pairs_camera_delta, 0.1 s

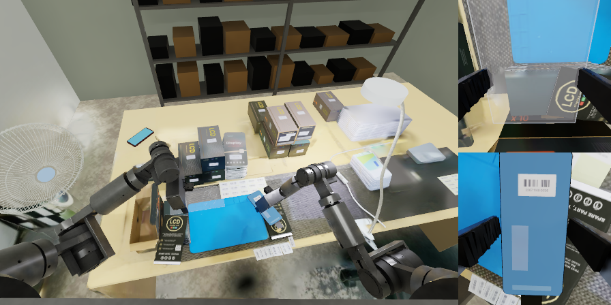R 150 221 916, -28 49 82, 82 -32 47, 71. L -176 190 866, 10 66 74, 17 73 -67, 89. Base. Camera 891, 0 -68 -74

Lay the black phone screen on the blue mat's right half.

R: position x=-49 y=+12 z=-5 rotation rx=-0.4 ry=-1.2 rz=+0.6 grip=-6 | L: position x=+0 y=+0 z=+0 grip=-10 | base forward=+0 left=+0 turn_left=+0.0
